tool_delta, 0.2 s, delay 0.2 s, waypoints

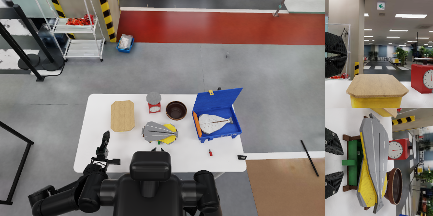R 3 1325 422, 9 38 92, 100 0 -9, 33. L -336 1212 500, 11 0 99, 1 100 -1, 0. Camera 1374, 2 87 49, 100 -2 0

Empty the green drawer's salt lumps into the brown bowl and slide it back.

R498499506500500500501 L500500500500500500500
